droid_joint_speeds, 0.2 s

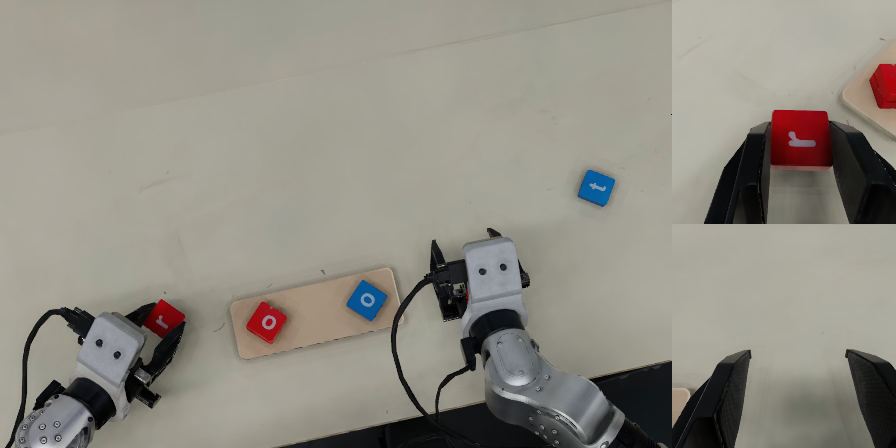R joints 0 -47 17 -36 59 28 -42, 294 -176 52, 88 1 -48, 1 -100 0, 56. L joints -4 65 -19 -17 -47 14 -21, 282 142 48, 60 -64 -48, -72 -69 2, 31. Camera 108 0 1013, 24 -5 -97, -21 -98 0

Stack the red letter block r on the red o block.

[0.07, -0.04, -0.32, 0.24, 0.19, -0.09, -0.01, 0.32, 0.16, -0.15, 0.07, -0.41, 0.09, 0.26, 0.25, 0.78]
